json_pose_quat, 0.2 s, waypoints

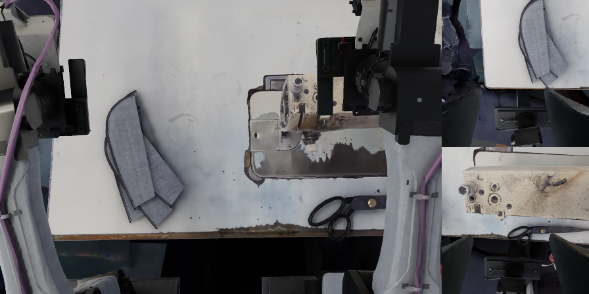R 297 -188 308, 46 6 -89, 6 -100 -4, 87. L 274 241 285, 44 0 -90, 3 -100 1, 72. Camera 45 3 1059, 23 0 -97, -1 -100 0
{"right": {"position": [0.297, -0.188, 0.308], "rotation": [0.028, -0.971, -0.023, -0.238], "gripper": 0.087}, "left": {"position": [0.274, 0.241, 0.285], "rotation": [0.003, 0.974, 0.015, 0.225], "gripper": 0.072}}

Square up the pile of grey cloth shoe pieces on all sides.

{"right": {"position": [0.318, -0.108, 0.317], "rotation": [0.091, -0.967, 0.032, -0.237]}, "left": {"position": [0.262, 0.249, 0.254], "rotation": [0.012, 0.978, 0.056, 0.201], "gripper": 0.057}}
